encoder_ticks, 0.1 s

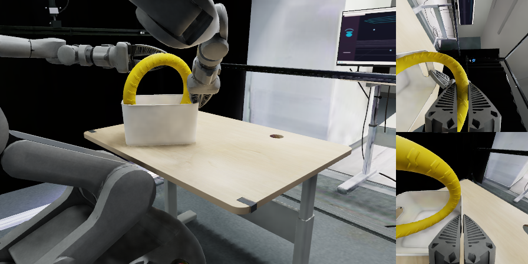R joints -40 -38 -44 -98 35 -44 21, 593 10 131, 42 62 -66, 81 -59 -4, 6. L joints 82 41 -1 -96 -120 51 -10, 506 93 284, 57 -82 -3, 0 -4 100, 34. Camera -164 -785 353, 66 69 -28, 72 -69 0
1587,1611,1543,932,2451,1542,2283,6,2978,2511,2039,952,684,2628,1934,34

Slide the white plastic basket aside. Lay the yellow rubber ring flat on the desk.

1587,1612,1542,933,2451,1542,2283,0,2986,2518,2025,928,654,2626,1965,0
